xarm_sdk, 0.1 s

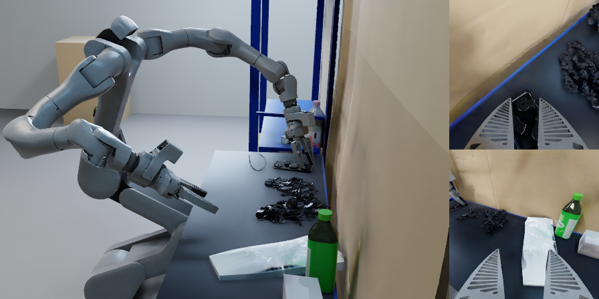R 359 -488 190, 74 35 -57, 42 -91 0, 93. L 671 227 34, 29 -28 -92, -70 -72 0, 50. Camera 536 -1769 813, -9 93 -34, 99 10 0
right.set_servo_cartesian([359.1, -488.4, 190.1, -179.6, -55.1, 24.6])
right.set_gripper_position(656)
left.set_servo_cartesian([670.8, 227.3, 34.0, 179.9, -23.6, -44.1])
left.set_gripper_position(356)

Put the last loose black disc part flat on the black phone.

right.set_servo_cartesian([359.2, -488.2, 190.0, -179.7, -55.0, 24.8])
right.set_gripper_position(667)
left.set_servo_cartesian([670.1, 227.0, 46.9, 179.8, -23.7, -44.2])
left.set_gripper_position(363)
